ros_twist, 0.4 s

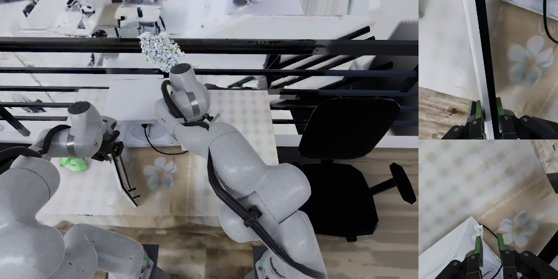R 475 49 314, -4 -8 -100, -89 46 0, 26. L 376 397 247, -1 0 -100, 44 -90 -1, 22. Camera -140 -28 1201, 55 1 -84, 2 -100 0

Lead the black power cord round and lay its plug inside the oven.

right_twist: {linear: {x: 0.001, y: -0.031, z: 0.017}, angular: {x: -0.02, y: 0.00, z: 0.04}}
right_gripper: {position: 0.026}
left_twist: {linear: {x: 0.000, y: 0.000, z: 0.000}, angular: {x: 0.00, y: 0.00, z: 0.00}}
left_gripper: {position: 0.000}
